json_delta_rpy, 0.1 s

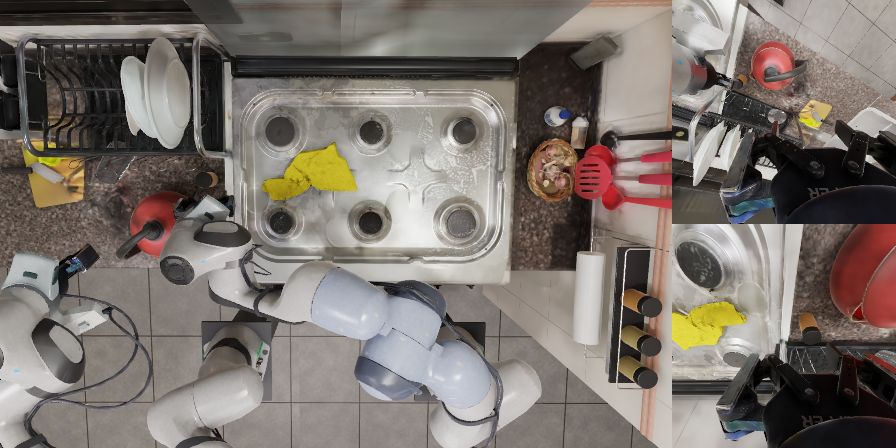R 435 338 122, 37 4 -93, -6 100 2, 72. L 320 562 374, 23 12 -97, -47 88 0, 87. Camera 507 18 1372, -11 0 -99, 0 -100 0

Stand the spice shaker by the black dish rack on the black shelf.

{"right": {"position": {"x": 1.5, "y": 4.1, "z": -2.9}, "rotation": {"roll": -0.1, "pitch": -0.2, "yaw": 0.5}}, "left": {"grip": 1.00}}
